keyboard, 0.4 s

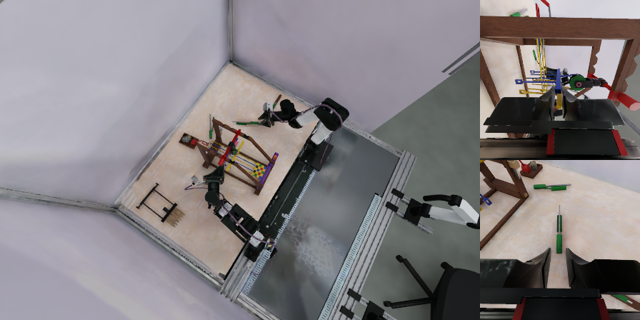R 124 1237 604, -94 34 7, 7 0 100, 32. L -92 1139 301, -2 1 100, 0 -100 1, 12. Camera 1298, 1 96 28, 100 -1 0

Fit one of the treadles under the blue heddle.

R> a7 f17 w4 i1 x1 L> x12
